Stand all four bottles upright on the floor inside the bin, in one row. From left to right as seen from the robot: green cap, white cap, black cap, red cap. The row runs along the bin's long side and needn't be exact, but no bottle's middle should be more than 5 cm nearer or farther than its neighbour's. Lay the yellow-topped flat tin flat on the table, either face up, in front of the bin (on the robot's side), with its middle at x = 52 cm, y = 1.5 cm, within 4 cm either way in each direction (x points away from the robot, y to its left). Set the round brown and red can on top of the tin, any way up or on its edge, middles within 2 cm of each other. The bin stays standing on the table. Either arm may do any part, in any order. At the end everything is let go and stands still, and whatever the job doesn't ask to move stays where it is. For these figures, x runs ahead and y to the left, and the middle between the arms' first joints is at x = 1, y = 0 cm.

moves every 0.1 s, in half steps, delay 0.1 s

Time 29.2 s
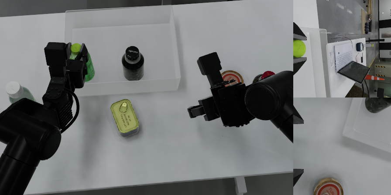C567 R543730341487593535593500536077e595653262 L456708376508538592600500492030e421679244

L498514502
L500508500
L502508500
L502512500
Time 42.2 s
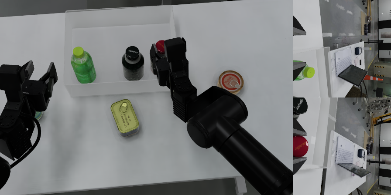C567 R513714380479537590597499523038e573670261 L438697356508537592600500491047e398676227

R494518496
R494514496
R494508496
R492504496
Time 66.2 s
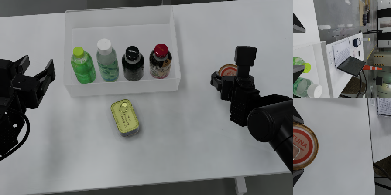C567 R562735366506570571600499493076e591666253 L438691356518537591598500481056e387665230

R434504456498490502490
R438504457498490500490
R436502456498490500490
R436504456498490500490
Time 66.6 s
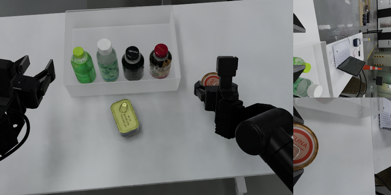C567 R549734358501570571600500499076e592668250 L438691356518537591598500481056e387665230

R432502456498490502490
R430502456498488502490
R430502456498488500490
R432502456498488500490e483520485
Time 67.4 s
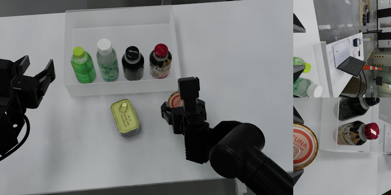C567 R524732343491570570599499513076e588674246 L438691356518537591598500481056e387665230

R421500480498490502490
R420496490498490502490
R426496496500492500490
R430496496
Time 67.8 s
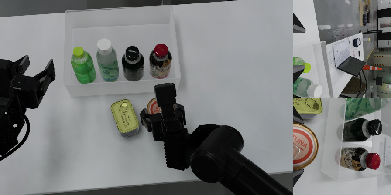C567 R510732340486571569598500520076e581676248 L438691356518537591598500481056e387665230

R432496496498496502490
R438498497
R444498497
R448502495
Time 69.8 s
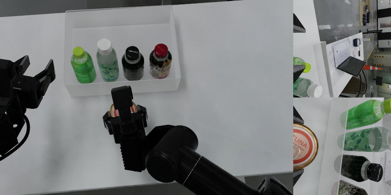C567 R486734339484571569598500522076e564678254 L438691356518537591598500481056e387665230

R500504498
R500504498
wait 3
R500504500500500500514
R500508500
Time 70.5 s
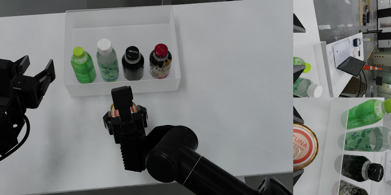C567 R487735339484571569598500522076e564678254 L438691356518537591598500481056e387665230

R498504498500500500516
R498502498500498500508
R498486492
R501472486
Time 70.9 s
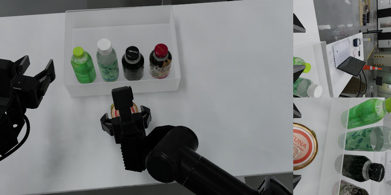C567 R487735339484571569598500522093e564678254 L438691356518537591598500481056e387665230

R505446476
R508432466
R508430468e530492502
R508438470e526492501
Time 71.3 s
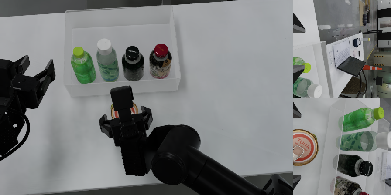C567 R487724334484571568598500522093e568678253 L438691356518537591598500481056e387665230

R507452480
R505462486
R505476488
R502484492
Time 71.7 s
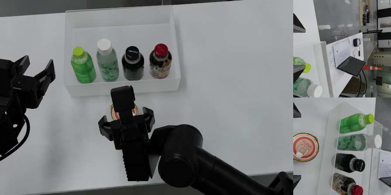C567 R488714330484571569597500522093e572677253 L438691356518537591598500481056e387665230

R502496494
hold
hold
hold
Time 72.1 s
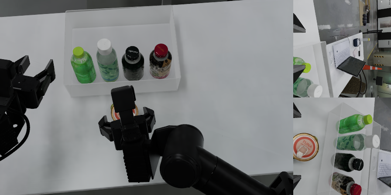C567 R489713329484571569597500522093e572676253 L438691356518537591598500481056e387665230

hold
hold
hold
hold
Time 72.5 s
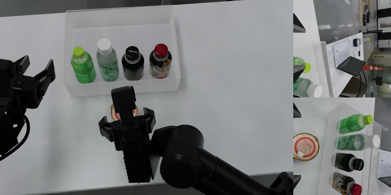C567 R489713329484571569597500523093e572677253 L438691356518537591598500481056e387665230

hold
hold
hold
hold
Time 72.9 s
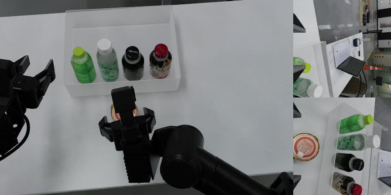C567 R489713329484571569597500523093e572677253 L438691356518537591598500481056e387665230

hold
hold
hold
hold
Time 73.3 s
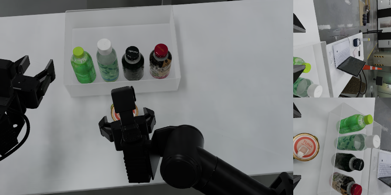C567 R489713329484571569597500523093e572677253 L438691356518537591598500481056e387665230

done
